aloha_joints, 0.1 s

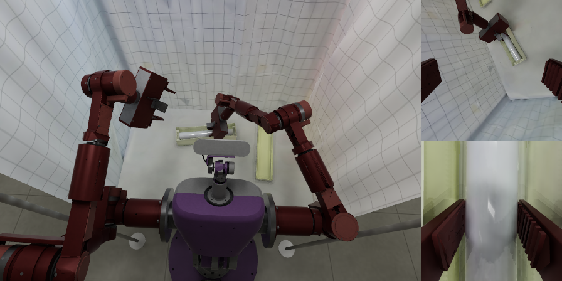R joints 45 115 97 54 -150 -47 88, 513 47 45, -6 39 -92, 99 14 0, 38. L joints 46 -97 -92 -89 154 78 116, 320 190 576, 44 -33 -83, -74 38 -55, 90. Camera -141 20 1235, 46 2 -89, 5 -100 1
[0.809, -1.688, -1.607, -1.550, 2.692, 1.359, 2.020, 0.98, 0.780, 2.012, 1.691, 0.942, -2.611, -0.828, 1.536, 0.42]

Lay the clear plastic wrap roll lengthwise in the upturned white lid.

[0.809, -1.688, -1.607, -1.550, 2.692, 1.359, 2.020, 0.95, 0.863, 2.003, 1.710, 0.965, -2.609, -0.876, 1.554, 0.00]
